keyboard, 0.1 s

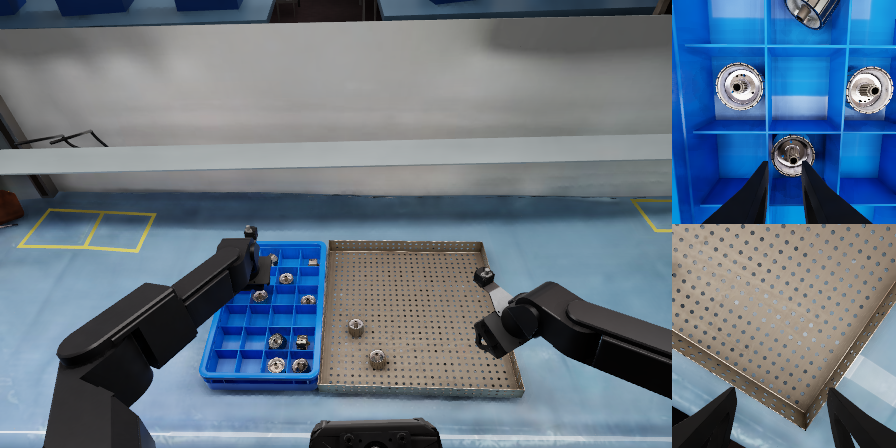R 272 701 438, -16 94 30, 86 -1 51, 60. L -211 779 627, 1 96 26, 100 -1 -1, 22. Camera 843, -2 68 73, 100 3 0

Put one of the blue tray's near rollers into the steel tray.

-
